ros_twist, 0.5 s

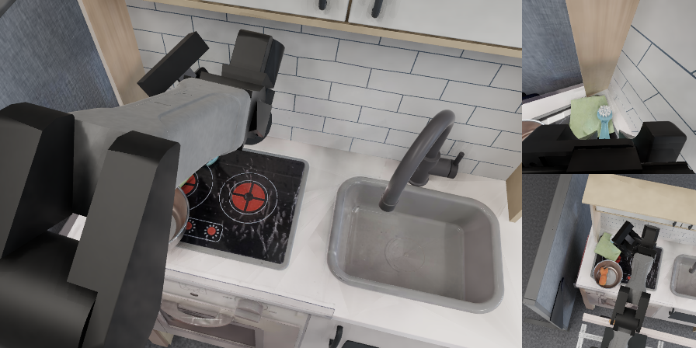R 463 53 126, 44 65 -62, 88 -43 18, 41. Camera 77 -130 648, 54 13 -83, 23 -97 0

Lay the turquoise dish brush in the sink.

twist: {linear: {x: 0.012, y: 0.011, z: -0.045}, angular: {x: 0.00, y: 0.07, z: 0.02}}
gripper: {position: 0.041}
